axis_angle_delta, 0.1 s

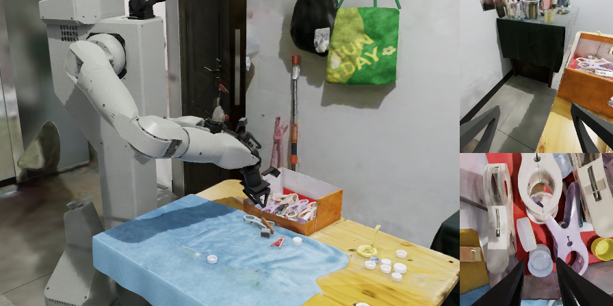R 550 -7 46, 18 23 -96, 80 -60 0, 39. L 450 248 155, 95 2 -32, 1 -100 -1, 89. Camera 1060 -1711 889, -32 88 -34, 94 35 0

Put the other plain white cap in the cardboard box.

right rotation: -0.89 -0.41 -0.19 0.1; gripper: 4.5
left position: 0.0 -0.2 0.1; gripper: 8.9
